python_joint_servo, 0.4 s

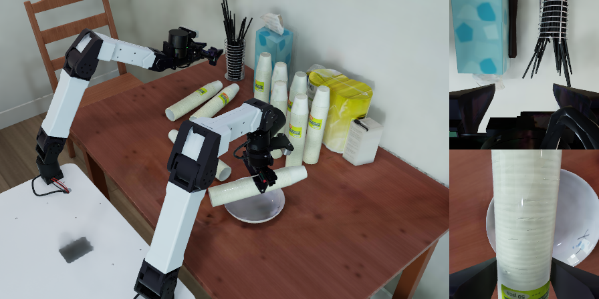R joints 13 119 105 -73 5 36, 397 -207 117, 5 -5 -100, 37 93 -3, 46. L joints -4 122 92 21 -12 -4, 638 311 238, 97 17 -16, -17 98 -3, 77. Camera -237 -854 988, 48 60 -64, 78 -62 0
right.servo_j([0.231, 2.078, 1.830, -1.279, 0.086, 0.632])
right.gripper.move(0.046)
left.servo_j([-0.076, 2.128, 1.609, 0.365, -0.204, -0.073])
left.gripper.move(0.077)

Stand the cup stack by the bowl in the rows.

right.servo_j([0.409, 2.045, 1.823, -1.127, 0.317, 0.654])
right.gripper.move(0.028)
left.gripper.move(0.078)
